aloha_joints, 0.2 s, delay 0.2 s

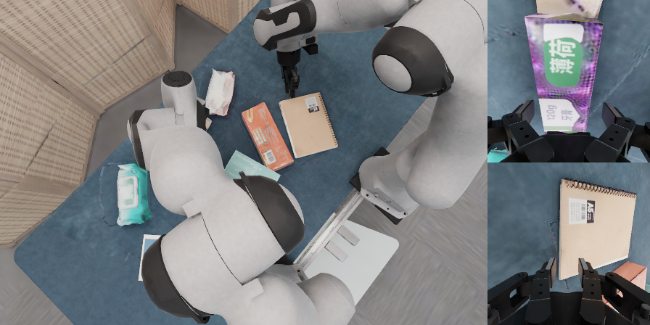R joints 11 27 -18 -122 23 113 52, 422 -248 47, -50 29 -82, -71 41 58, 30. L joints -6 30 -10 -117 26 132 -10, 528 148 35, -13 29 -95, -94 -34 2, 85. Camera 232 166 956, 13 -13 -98, -71 -70 -1
[-0.101, 0.520, -0.172, -2.046, 0.453, 2.299, -0.169, 1.00, 0.194, 0.472, -0.311, -2.136, 0.399, 1.966, 0.911, 0.36]

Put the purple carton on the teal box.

[-0.110, 0.535, -0.159, -2.045, 0.468, 2.331, -0.195, 1.00, 0.194, 0.472, -0.311, -2.136, 0.399, 1.966, 0.911, 0.36]
